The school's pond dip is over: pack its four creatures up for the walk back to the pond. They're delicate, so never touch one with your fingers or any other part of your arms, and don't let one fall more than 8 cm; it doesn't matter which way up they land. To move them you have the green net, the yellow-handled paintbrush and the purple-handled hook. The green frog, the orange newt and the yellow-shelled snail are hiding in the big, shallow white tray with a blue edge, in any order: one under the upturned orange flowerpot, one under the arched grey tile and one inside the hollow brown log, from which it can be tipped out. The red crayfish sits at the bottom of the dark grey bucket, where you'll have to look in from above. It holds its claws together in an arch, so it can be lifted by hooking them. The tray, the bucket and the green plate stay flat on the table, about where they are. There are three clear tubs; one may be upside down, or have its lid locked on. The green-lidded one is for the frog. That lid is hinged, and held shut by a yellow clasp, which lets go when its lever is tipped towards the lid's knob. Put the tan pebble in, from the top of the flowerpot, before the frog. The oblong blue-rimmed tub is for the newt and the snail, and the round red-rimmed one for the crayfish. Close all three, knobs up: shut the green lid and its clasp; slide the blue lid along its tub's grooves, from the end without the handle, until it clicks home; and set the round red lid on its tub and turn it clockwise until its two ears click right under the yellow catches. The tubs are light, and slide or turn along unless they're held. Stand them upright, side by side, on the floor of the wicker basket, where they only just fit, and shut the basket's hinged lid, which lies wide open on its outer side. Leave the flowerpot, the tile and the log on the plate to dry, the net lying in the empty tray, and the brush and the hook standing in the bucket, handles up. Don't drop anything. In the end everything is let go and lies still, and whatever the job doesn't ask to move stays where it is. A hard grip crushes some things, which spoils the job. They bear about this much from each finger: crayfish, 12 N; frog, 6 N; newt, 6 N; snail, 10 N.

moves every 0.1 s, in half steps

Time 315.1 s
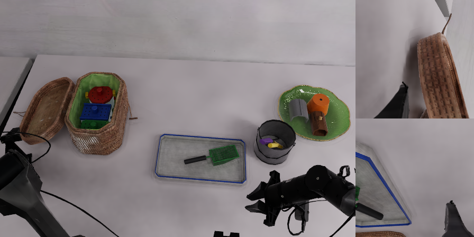C552 R547717348445582516475502403028 L377720399478532592491405531097

L499518508505504490500
L499516508505504490500
L499516508505504490500
L499516508505504490500
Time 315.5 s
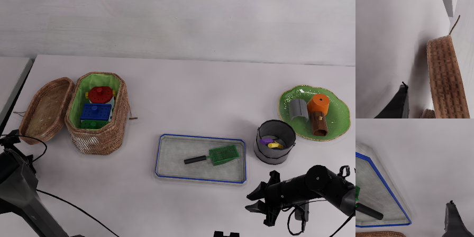C552 R547717348445582516475502403028 L377723400480532593485406530097

L500510506504504494500
L502504506
L502500504
L502500504
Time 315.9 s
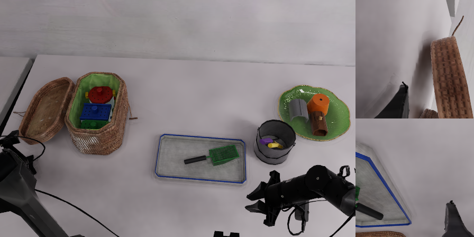C552 R547717348445582516475502403028 L376724400481532593484406530097

L502500504
L502500504
L502500504
hold
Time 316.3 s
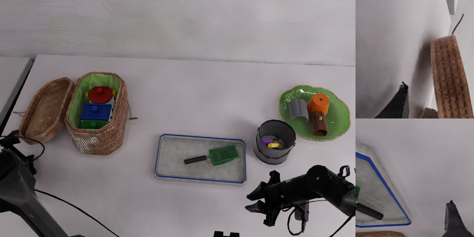C552 R547717348445582516475502403028 L377724401482532593484406529097

hold
hold
hold
L504502528
L508502554
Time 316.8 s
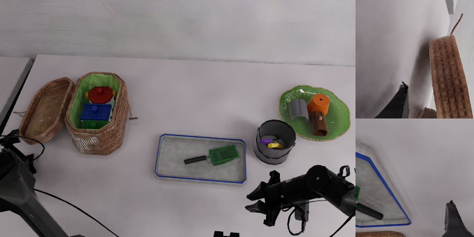C552 R547717348445582516475502403028 L377724403483531594484405528097

L507502574
L507504578
L492486555498500506500
L480466531501502514500
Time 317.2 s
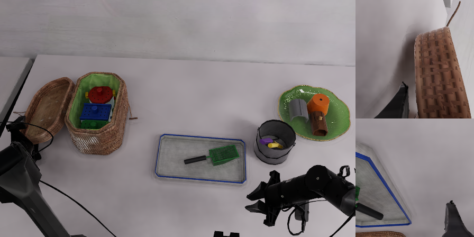C552 R547717348445582516475502403028 L378723414484530594487405528098

L471442512502508526500
L468420504504512536500
L472400500507514546500
L478390500510514551500
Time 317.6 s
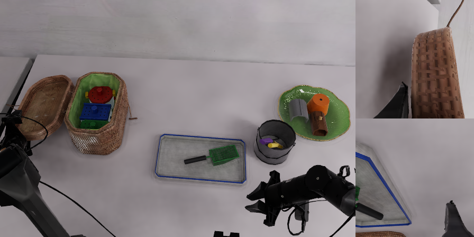C552 R547717348445582516475502403028 L375716415487528595503404529098

L490396499508514556500
L500402500508516558500
L510406499508516558500
L516406499508516558500
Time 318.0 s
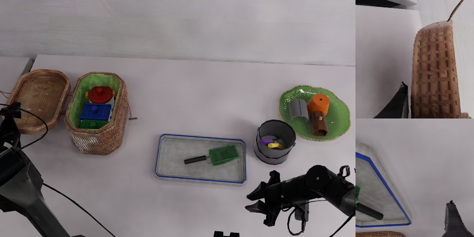C552 R547717348445582516475502403028 L375705414489524596531408526098

L524406498508516558500
L530406498510518557500
L538412497510520555500
L544416497508520556500
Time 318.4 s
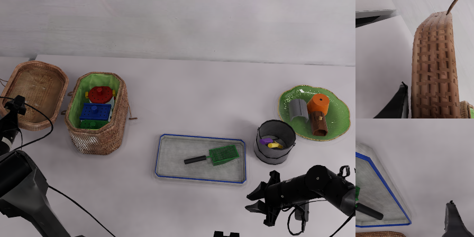C552 R547717348445582516475502403028 L378696413492521597556420522098

L552418496510522555500
L558420494510522555500
L566426493510522555500
L572432495510522553500
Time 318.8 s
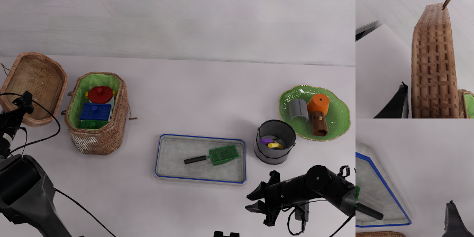C552 R547717348445582516475502403028 L384687412496518598578439514098

L576438495510524553500
L582444492510524553500
L588450492510524553500
L592456492510524553500
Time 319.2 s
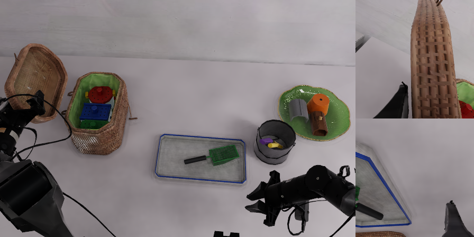C552 R547717348445582516475502403028 L393681410501516599592462505098

L594464492510524551500
L596472491508524552500
L602482493504522552500
L606490493500520552500
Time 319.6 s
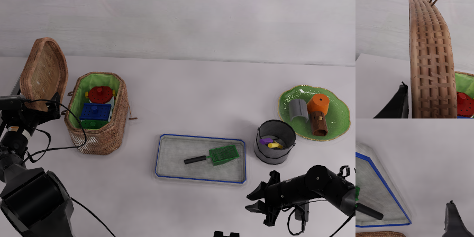C552 R547717348445582516475502403028 L406677409507515599599489495098

L608502493495516550500
L608512491493514551500
L603524489491512549500
L599534489489512547500
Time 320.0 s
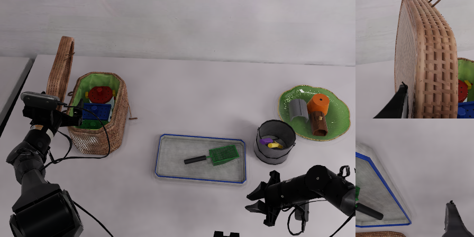C552 R547717348445582516475502403028 L422679408509521597598517487098

L570528491492508531500
L562536492490504529500
L563544490486502529500
L555544490488500527500
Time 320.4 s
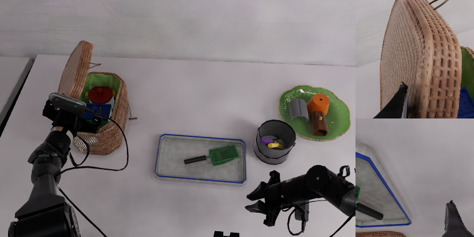C552 R547717348445582516475502403028 L433684407509528596592534481098

L551550488486502527500
L549556487486502529500
L547564487484504529500
L541572485484506531500
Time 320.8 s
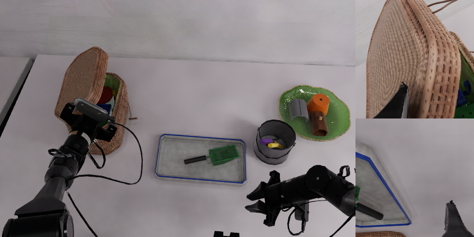C552 R547717348445582516475502403028 L441691406507535594584548476098

L533572486486506527500
L529576486486508527500
L521568487488506523500
L515560487489506519500
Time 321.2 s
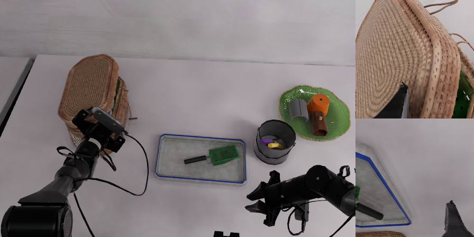C552 R547717348445582516475502403028 L446701405505541591575559469098

L511552487491504515500
L511548489491506513500
L511546489491506513500
L511546489491506513500
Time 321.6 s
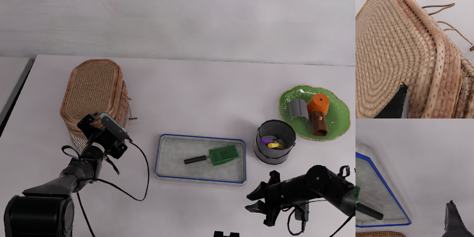C552 R547717348445582516475502403028 L447707404505544590568564465098

L509534491493504509500
L505522492
L502504464
L500492442
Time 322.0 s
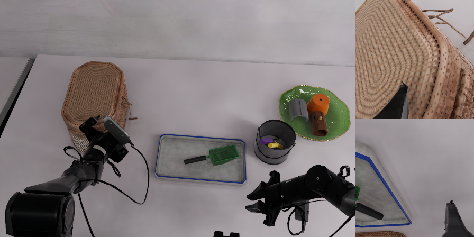C552 R547717348445582516475502403028 L447709402505545589566566463098

L500492440
L500496442
L500502446
L500502448
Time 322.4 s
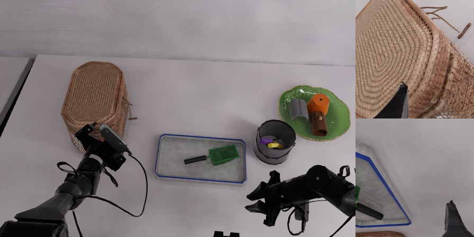C552 R547717348445582516475502403028 L447706394505545589566566464098

L501504454
L501506460
L502508466
L502508470
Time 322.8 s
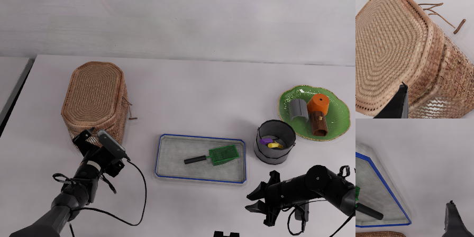C552 R547717348445582516475502403028 L446705389504545589566566464098

L502508472
L502508472
L502510472
L502510478
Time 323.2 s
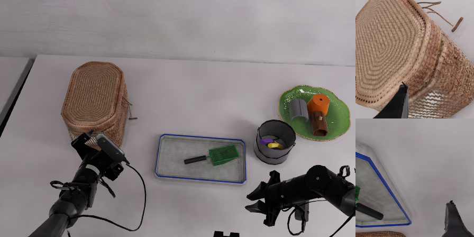C552 R547717348445582516475502403028 L446704386504545589566566464098

L503512484
L503512488
L503512490
L503512490
L503510490
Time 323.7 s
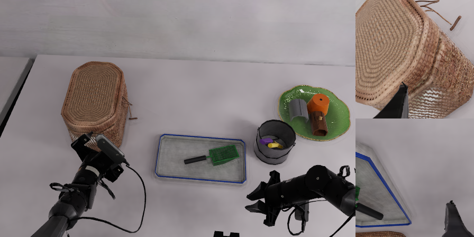C552 R547717348445582516475502403028 L446705385504545589566565463098

L503508492
L502506494
L502502498
hold
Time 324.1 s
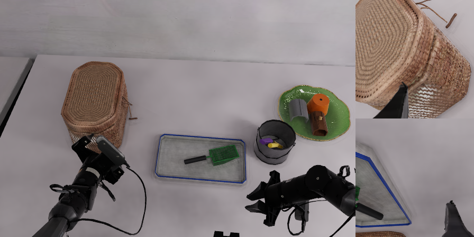C552 R547717348445582516475502403028 L447706384505547588566565462098

hold
hold
hold
hold
hold
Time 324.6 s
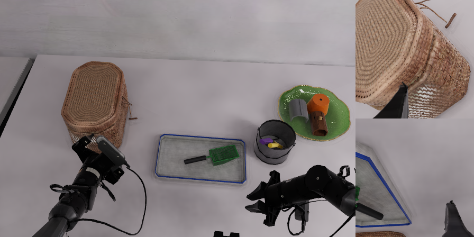C552 R547717348445582516475502403028 L447706384505547588566565462098

hold
hold
hold
hold
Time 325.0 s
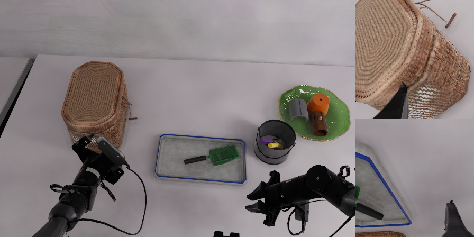C552 R547717348445582516475502403028 L447706384505547588566565462098

hold
hold
hold
hold
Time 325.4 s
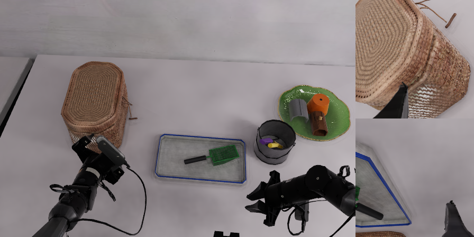C552 R547717348445582516475502403028 L447706384505547588566565462098

done
